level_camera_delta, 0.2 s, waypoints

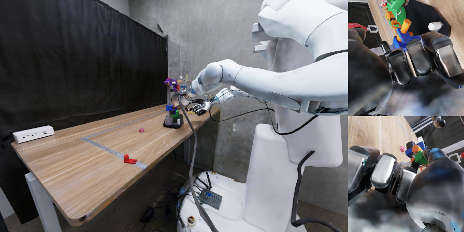R 85 147 832, -82 -24 -51, 37 -91 -17, 14, tips -19 -149 241, -19 -174 242, -5 -143 145, 21 -137 143, 37 -147 131. L 36 80 775, 18 7 98, -62 78 6, 31, tips -44 146 231, -43 187 229, -20 155 132, 0 156 130, 15 166 116. Camera 294, 0 26 97, 100 0 0

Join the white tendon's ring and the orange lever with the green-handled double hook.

R486503498497500498486i500500500m500500500r500500500l500500500 L500500500500500500503t500501500i500499500r500500500
